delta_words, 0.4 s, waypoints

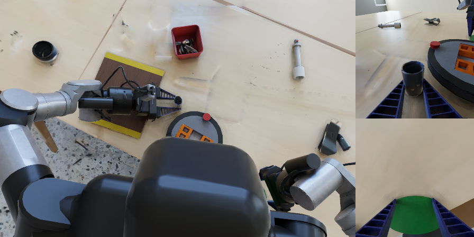R 272 969 -19, -12 99 -5, 37 0 -93, 70. L 1 958 261, 97 24 3, 3 0 -100, 33. Camera 983, 0 98 22, 100 0 0

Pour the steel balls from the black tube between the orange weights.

R right 0 close 1 L right 3 up 45 near 1 tipaway 2 tipleft 1 close 33
